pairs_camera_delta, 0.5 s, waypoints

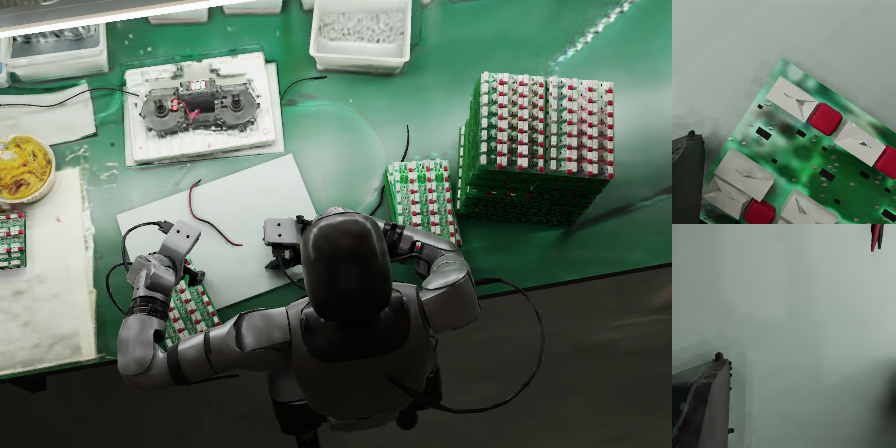R -125 53 1565, -76 30 58, -10 -93 34, 49. L -282 80 1552, 16 -2 99, 88 46 -14, 68. Camera 1504, 0 -34 -94

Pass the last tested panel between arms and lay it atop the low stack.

R: position x=+0 y=+2 z=-1 rotation rx=+0.2 ry=+0.4 rz=-0.1 grip=+1 | L: position x=+5 y=+23 z=-10 rotation rx=-1.2 ry=+0.8 rz=-0.5 grip=+1
